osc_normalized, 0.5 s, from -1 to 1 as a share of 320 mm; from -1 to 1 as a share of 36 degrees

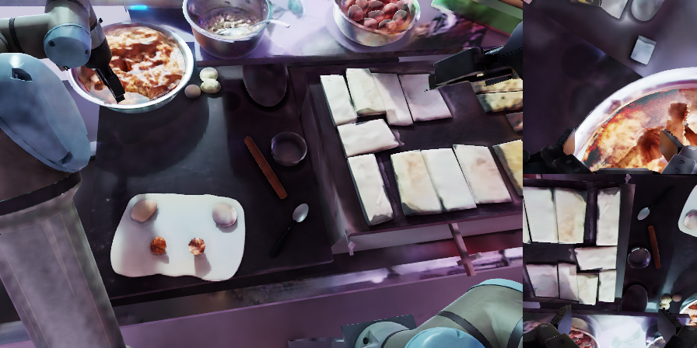R 376 -362 713, 45 1 -89, -2 100 0, 88. L 746 254 325, 1 0 -100, 85 53 1, 88. Camera 89 2 1056, 43 -14 -89, -15 -99 8

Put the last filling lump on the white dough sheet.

[0.000, 0.000, 0.000, 0.000, 0.000, 0.000, -1.00, 0.225, 0.133, 0.020, 0.001, 0.005, -0.337, -1.00]
